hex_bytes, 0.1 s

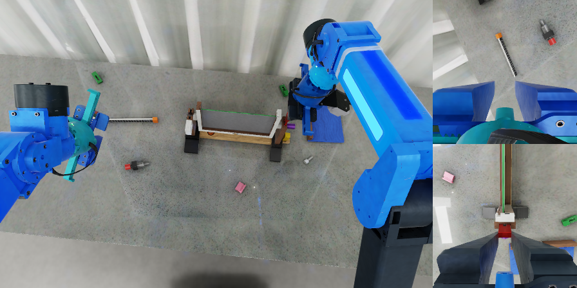R 176 581 317, -15 99 0, 11 1 99, 17. L -238 517 242, 2 84 54, -38 50 -78, 26. Camera 750, 0 92 38, 100 0 0

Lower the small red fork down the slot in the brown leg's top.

7FF7FC805800800800F76800800800800800800B35
